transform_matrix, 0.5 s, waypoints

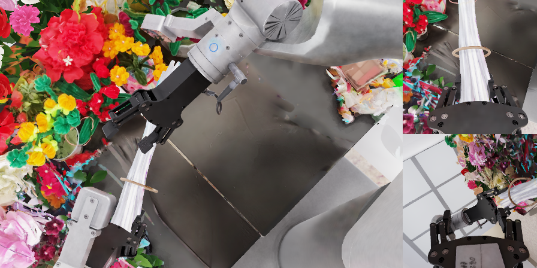R 358 149 290, 12 91 -40, -42 -32 -85, 69. L 300 234 189, 26 -69 -68, -91 -41 7, 36. Camera 162 208 962, 18 -18 -97, -71 -71 0
right matrix: 0.902 -0.415 0.115 0.358 -0.264 -0.321 0.910 0.149 -0.341 -0.851 -0.399 0.290; gripper: 0.069
left matrix: 0.326 -0.910 0.255 0.300 -0.603 -0.408 -0.685 0.234 0.728 0.069 -0.682 0.189; gripper: 0.036

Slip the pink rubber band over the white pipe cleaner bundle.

right matrix: 0.903 -0.412 0.120 0.361 -0.266 -0.318 0.910 0.148 -0.337 -0.854 -0.397 0.293
left matrix: 0.237 -0.946 0.223 0.247 -0.689 -0.325 -0.648 0.133 0.685 -0.001 -0.729 0.068; gripper: 0.000
